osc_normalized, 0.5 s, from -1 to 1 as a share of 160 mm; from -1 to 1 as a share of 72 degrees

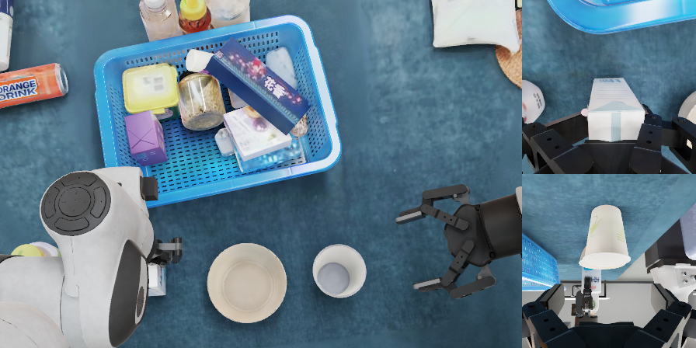R 303 -195 148, -10 86 -49, -99 -11 1, 85. L 333 179 86, -1 -3 -100, -2 -100 3, 42. Camera 161 22 1031, 29 -2 -96, -8 -100 0

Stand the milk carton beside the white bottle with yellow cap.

[0.000, 0.000, 0.000, 0.000, 0.000, 0.000, -1.00, 0.001, 0.002, -0.006, 0.002, 0.001, 0.004, 0.41]
